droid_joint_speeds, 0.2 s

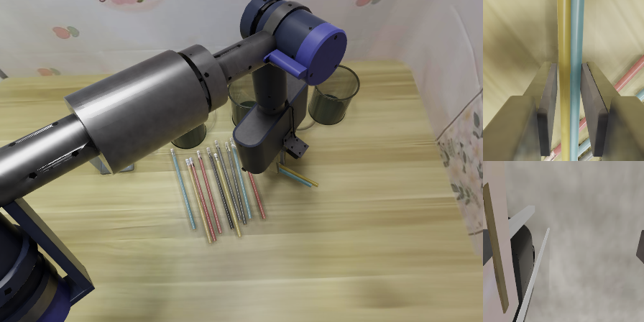R joints 117 -70 -68 -106 14 138 -5, 414 -464 133, 1 1 -100, 4 -100 -1, 90. L joints 17 100 -18 -25 -74 80 76, 583 20 60, -9 -12 -99, -83 56 1, 14. Camera 311 71 629, 44 3 -90, 2 -100 -2

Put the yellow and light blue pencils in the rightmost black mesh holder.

[0.00, 0.00, 0.00, 0.00, 0.00, 0.00, 0.00, 0.01, -0.03, -0.15, -0.01, -0.14, -0.24, -0.14, -0.63, 0.89]
